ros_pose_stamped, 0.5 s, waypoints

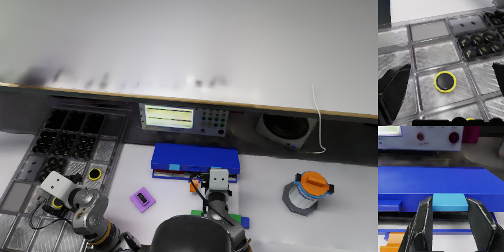R 337 -44 78, 93 3 -36, 4 -100 1, 32. L 211 400 112, 23 85 -47, 96 -26 0, 81. Camera -23 10 820, 57 5 -82, 10 -99 1
right_pose: {position: {x: 0.3368, y: -0.0443, z: 0.0784}, orientation: {x: -0.826, y: -0.017, z: -0.564, w: 0.006}}
right_gripper: {position: 0.0322}
left_pose: {position: {x: 0.2115, y: 0.3998, z: 0.1115}, orientation: {x: -0.681, y: -0.519, z: -0.411, w: 0.313}}
left_gripper: {position: 0.0811}

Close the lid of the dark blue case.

right_pose: {position: {x: 0.3263, y: -0.0445, z: 0.0521}, orientation: {x: -0.852, y: -0.017, z: -0.522, w: 0.004}}
right_gripper: {position: 0.0294}
left_pose: {position: {x: 0.2115, y: 0.3998, z: 0.1115}, orientation: {x: -0.681, y: -0.519, z: -0.410, w: 0.314}}
left_gripper: {position: 0.0818}
